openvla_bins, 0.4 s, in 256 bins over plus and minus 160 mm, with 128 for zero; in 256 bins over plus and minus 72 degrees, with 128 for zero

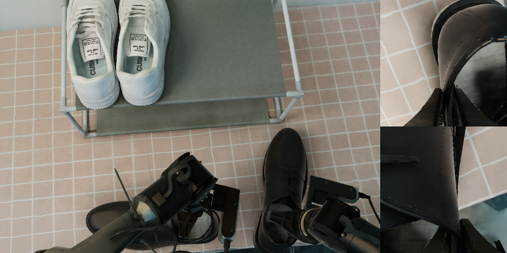R 218 202 828, 1 25 97, 96 27 -8, 6. L 1 162 834, 0 35 94, -18 92 -34, 6. Camera 956, 0 -29 -96

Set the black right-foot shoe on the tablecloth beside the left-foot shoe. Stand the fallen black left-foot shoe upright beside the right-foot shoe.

126 105 133 130 117 92 0 127 132 140 128 127 128 72
